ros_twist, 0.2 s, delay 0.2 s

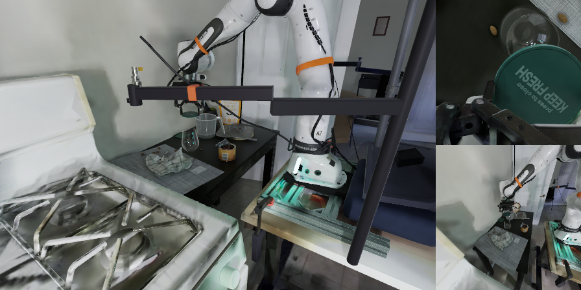R 588 12 180, 0 0 -100, 87 49 0, 86. Camera -190 904 539, 51 -75 -41, -83 -56 0

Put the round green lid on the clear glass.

twist: {linear: {x: -0.027, y: 0.057, z: -0.063}, angular: {x: 0.00, y: 0.00, z: 0.00}}
gripper: {position: 0.076}
